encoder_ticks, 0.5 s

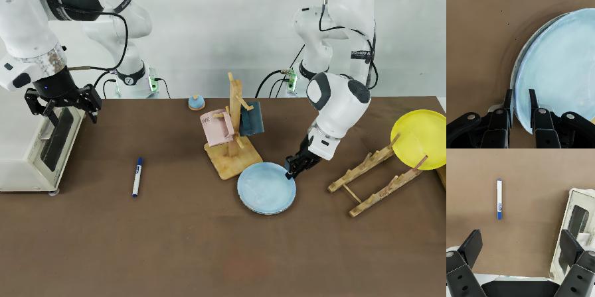R joints 5 -2 -3 -100 1 100 -2, 558 -374 315, 3 1 -100, 7 -100 -1, 88. L joints -9 11 -8 -130 -30 148 -11, 553 203 45, 13 -33 -94, 34 -87 35, 19. Camera 1066 -35 892, -59 2 -81, 3 100 1
2109,2026,2010,911,2062,3181,2028,88,1943,2169,1957,572,1702,3731,1919,19

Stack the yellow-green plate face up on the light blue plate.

2109,2026,2010,911,2062,3181,2028,88,1944,2134,1967,571,1723,3693,1903,19
